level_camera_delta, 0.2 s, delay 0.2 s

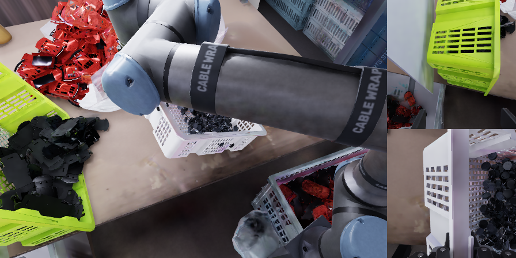R -87 485 397, 8 100 4, 88 -9 46, 24. L -390 343 -4, -24 89 38, 83 -1 55, 87. Camera 756, 0 84 55, 100 0 0

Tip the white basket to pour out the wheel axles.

R417420424473473540476
